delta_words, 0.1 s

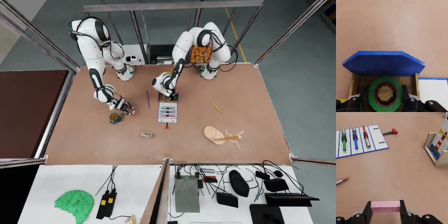R -384 953 342, 72 65 -26, -33 0 -94, 45. L 56 1013 532, 56 83 -2, -5 0 -100, 50. Camera 1039, -2 94 33, 100 2 0

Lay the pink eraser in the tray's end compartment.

R right 1 up 1 away 3 tipaway 0 close 40 L right 1 down 1 away 1 tipaway 0 close 40
